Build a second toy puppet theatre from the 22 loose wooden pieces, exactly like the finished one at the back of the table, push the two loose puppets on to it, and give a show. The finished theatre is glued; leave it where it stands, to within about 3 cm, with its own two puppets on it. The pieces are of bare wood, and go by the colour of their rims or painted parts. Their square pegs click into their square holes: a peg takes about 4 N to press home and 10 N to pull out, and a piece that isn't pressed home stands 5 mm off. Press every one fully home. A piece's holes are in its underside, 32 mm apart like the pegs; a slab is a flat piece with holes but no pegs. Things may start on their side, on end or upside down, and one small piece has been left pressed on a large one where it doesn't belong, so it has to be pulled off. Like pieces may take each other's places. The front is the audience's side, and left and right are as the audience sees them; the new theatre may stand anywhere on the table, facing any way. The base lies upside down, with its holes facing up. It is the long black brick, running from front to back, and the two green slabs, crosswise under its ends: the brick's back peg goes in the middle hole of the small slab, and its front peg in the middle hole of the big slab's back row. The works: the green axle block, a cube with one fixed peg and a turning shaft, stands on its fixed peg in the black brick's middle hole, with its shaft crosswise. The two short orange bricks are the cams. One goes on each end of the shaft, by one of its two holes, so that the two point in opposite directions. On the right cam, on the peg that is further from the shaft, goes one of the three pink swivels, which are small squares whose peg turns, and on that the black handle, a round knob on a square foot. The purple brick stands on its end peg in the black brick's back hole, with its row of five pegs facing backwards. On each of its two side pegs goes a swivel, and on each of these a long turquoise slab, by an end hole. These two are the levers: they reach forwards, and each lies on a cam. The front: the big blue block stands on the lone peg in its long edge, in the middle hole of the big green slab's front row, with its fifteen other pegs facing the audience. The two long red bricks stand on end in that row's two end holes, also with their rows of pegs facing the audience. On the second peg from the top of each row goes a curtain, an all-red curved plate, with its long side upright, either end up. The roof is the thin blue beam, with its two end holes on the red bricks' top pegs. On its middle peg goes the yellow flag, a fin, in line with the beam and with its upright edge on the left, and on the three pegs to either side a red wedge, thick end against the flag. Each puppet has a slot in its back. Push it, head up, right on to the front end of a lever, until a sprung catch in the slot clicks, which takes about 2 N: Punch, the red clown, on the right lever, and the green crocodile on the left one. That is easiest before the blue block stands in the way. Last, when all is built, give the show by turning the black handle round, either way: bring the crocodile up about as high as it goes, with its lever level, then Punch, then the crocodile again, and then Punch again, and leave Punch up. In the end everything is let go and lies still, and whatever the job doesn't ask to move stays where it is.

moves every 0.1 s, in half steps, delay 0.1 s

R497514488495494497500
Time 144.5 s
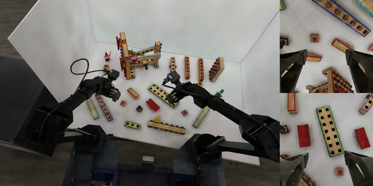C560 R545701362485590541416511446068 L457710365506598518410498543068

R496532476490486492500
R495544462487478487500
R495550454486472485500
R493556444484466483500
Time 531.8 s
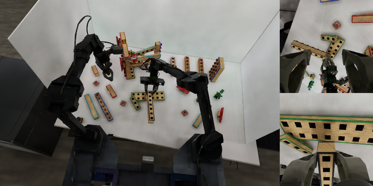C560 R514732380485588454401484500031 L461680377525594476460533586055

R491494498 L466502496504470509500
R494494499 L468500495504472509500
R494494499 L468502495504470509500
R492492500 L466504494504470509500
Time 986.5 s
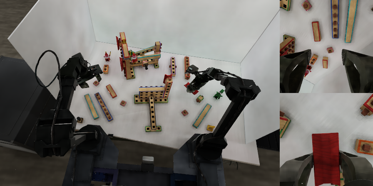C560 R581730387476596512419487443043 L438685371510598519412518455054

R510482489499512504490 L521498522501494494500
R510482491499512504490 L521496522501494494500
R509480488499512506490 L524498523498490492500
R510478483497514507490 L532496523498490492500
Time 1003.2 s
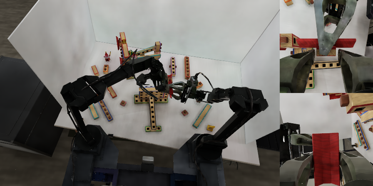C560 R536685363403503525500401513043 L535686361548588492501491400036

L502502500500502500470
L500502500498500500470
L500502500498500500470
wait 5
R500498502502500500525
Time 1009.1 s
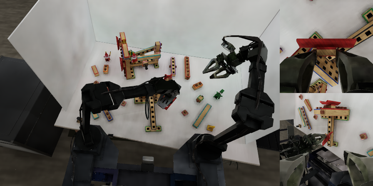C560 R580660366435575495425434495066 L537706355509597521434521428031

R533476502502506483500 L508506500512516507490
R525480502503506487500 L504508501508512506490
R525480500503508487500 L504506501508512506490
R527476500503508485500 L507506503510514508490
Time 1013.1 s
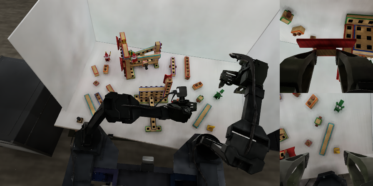C560 R604672352502599516407496537066 L556709358517570570402519506031

R498538490501504496500 L515500529513508501490
R498538490 L512500532513506501490
R496534491501502498500 L511498530510506500490
R498532492 L512502532512508499490
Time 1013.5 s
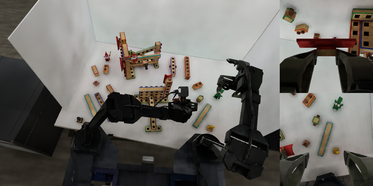C560 R603677350504598517407497538066 L559710361521566572402518512031

R500534490499502496500 L516502535513510501490
R498534490 L517508537515510503490
R498534490501502496500 L519506539515512501490
R496534491 L519508539515512501490
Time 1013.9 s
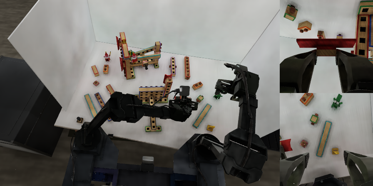C560 R603681348506598518408499538066 L562711365526561575403517519031

R499528494 L514504532513510501490
R500518498 L512506534511510502490
R500512500 L516508531511510502490
R500510500 L514512536511512502490
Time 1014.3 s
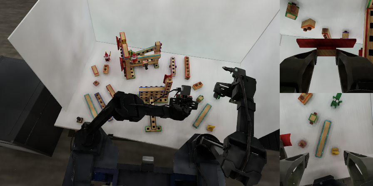C560 R603684346508598519408500538066 L565713369531557576405515527031

R500510500 L517512537511512502490
R499508502 L515512538511512502490
R501508504 L514510536511512502490
R500508502 L512512534511512502490
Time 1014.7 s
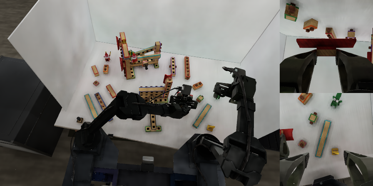C560 R603684346508598519408500538066 L567716373536554576407513535031

R500508502 L514516532509514502490
R499508502 L513520530509514504490
R499508502 L513518530509514504490
R500510500 L509520531509514504490
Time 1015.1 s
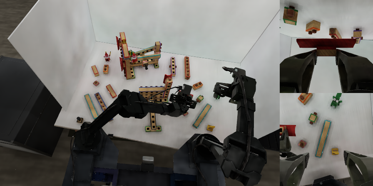C560 R603684346508598519408500538067 L570720377542551575410510543031

R500508500 L511516530509514504490
R500508502 L506520525505510505490
R500508502 L505518521505510503490
R500510502 L505518519504508501490
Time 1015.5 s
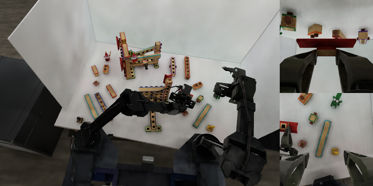C560 R603684346508598519408500538067 L572724380546550573414506550031

R500508502 L500522518505508503490
R500508502 L502516518505506503490
R500508502 L500516518503506503490
R500510502 L500512516503506503490
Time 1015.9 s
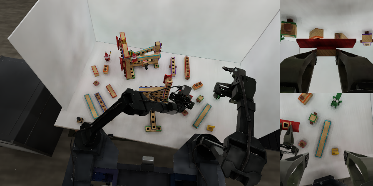C560 R603684346508598519408500538067 L573728381549550571417504555031

R500508502 L502504518
R500508502 L500506516
R500508502 L499508513
R500508502 L499506513
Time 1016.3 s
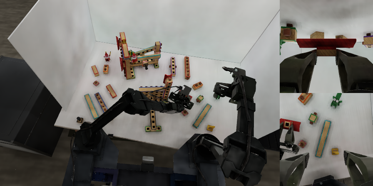C560 R603684346508598519408500538067 L573731381550551570418503557031

R502508501 L499504513
R500508502 L497506513
R500508502 L499506513
R500510502 L499502515
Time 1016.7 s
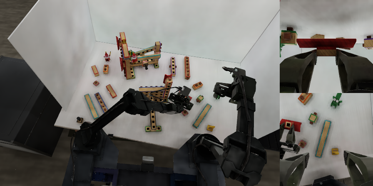C560 R603684346508598519408500538067 L573733381551551570418503557031

R500508502 L499504513
R500508502 L499502513
R500508502 L499504513
R500508502 L499504513
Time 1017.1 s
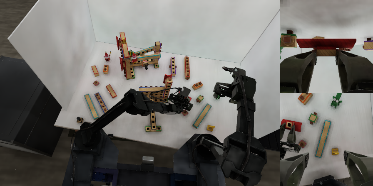C560 R603684346508598519408500538067 L573735381551551570418503557031

R499508502 L497504515
R500508502 L499500513
R500510502 L497498515
R500510502 L501494512
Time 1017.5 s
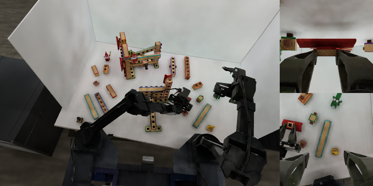C560 R603684346508598519408500538067 L573736381551551569418503557031

R500508502 L499492513
R502508501 L497494513
R500508502 L495494515
R500508502 L498494511
R500508502 L497492513
R500508500 L498494511
R500506502 L496496511
R500508502 L498496511
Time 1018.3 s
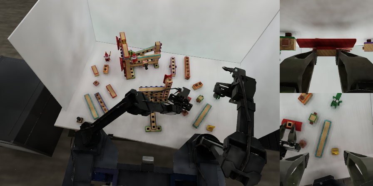C560 R603684346508598519408500538067 L573736382550551570418503557031

R500508502 L498496509
R502510501 L498494509
R500510502 L499496506
R500508502 L499494506
R500510502 L499496506
R500510502 L498496509
R502508501 L498496509
R500508502 L498494509
R500510502 L498494509
R500510502 L498498509
R500508502 L499494506
R500508502 L497498507
R500510500 L497498507
R500508502 L498492509
R500510502 L498496509
R500510502 L496502509502500500490
R500510502 L495506505
R502510501 L495512503
R500508500 L493514504502500501490
R500508502 L494514501
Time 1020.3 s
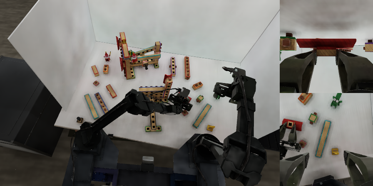C560 R603684346508598519408500538067 L574737382551550570418503558031

R501508504 L496510499
R500508502 L494508501
R500508502 L495508497504502501490
R500508502 L495510497
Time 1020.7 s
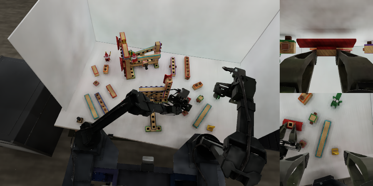C560 R603684346508598519408500538067 L573738382551549570418503558031

R500510502 L493514496
R500508502 L492516494
R500508502 L492518494
R500508500 L493514496
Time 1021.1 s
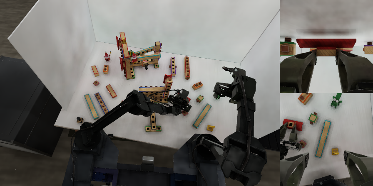C560 R603684346508598519408500538067 L573740382552548571418502558031

R500508502 L497510495
R500508502 L496514493
R500508502 L499512494
R500508502 L501510494502502500490
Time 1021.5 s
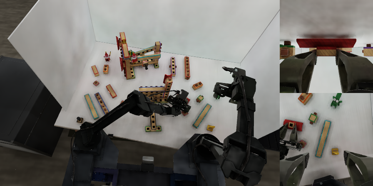C560 R603684346508598519408500538067 L572742382551549571418502558031

R500508502 L501510494
R500508502 L499504496
R500508502 L502504491
R500508502 L501502494
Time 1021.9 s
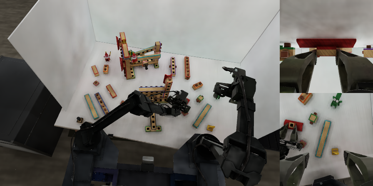C560 R603684346508598519408500538067 L572743382552548571418502558031

R500508502 L499502496
R500508500 L501502494
R500508502 L501502494
R500510502 L501500494
R500510502 L503500493
R500508502 L499504496
R500508502 L498502499
R500508502
R500508502
R500508502 L497504497
R500510502 L499504496
R500508502 L497504497
R500510502
R500510502 L497502497
R500508500
R500508502
R500510502 L499502496
R502508501 L499502496
R500510500
R500506502 L498504499
R500510502 L499502496
R500510502 L496484501
R500508502 L496468499
R500508502 L496444499
R500508502 L502422500
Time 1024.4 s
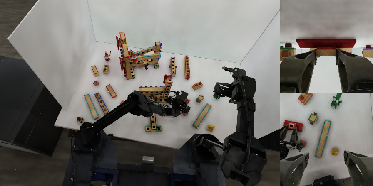C560 R603684346508598519408500538067 L572742381551549571419502558031

R500508502 L506406490500502498490
R500508502 L502404481
R500508502 L498432472500504498490
R500508502 L496460466
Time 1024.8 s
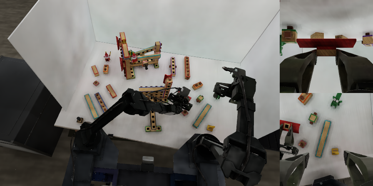C560 R603684346508598519408500538067 L571730379551549570419501558031

R500508502 L490480467502504500490
R500508502 L490482467
R500508502 L491480469501504498490
R500510502 L493480469
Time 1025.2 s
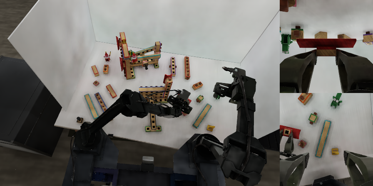C560 R603684346508598519408500538067 L570728373552550569420501560031

R501508504 L492480475
R499508502 L490484474501504498490
R500506502 L490484474
R500508502 L489486472502504500490
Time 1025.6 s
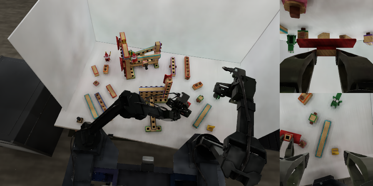C560 R603684346508598519408500538067 L568728368554550568421501562031

R500510502 L487488472502504500490
R500508502 L489488470
R500508502 L489488470501504498490
R500508502 L487488470
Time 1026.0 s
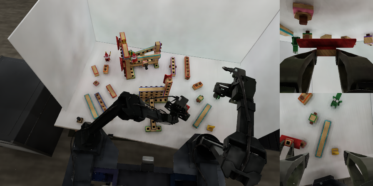C560 R603684346508598519408500538067 L566729363555550567423500563031

R500510502 L488490468501506498490
R500508502 L487488472501506496490
R500508502 L487490470501506498490
R500510502 L483492473
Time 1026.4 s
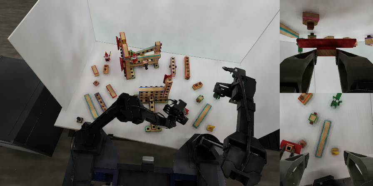C560 R603684346508598519408500538067 L564729358557550565425501566031

R503508503 L487490470501506498490
R500506502 L484494469501506498490
R498506500 L485494471501506498490
R498508500 L485496473
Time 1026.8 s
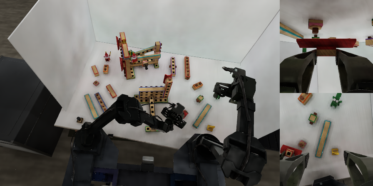C560 R603685347508598519408500539067 L561730352559550563427501568031

R498506500 L484498477501504498490
R500508500 L484500477
R500506502 L489496480501504498490
R500508500 L490496484
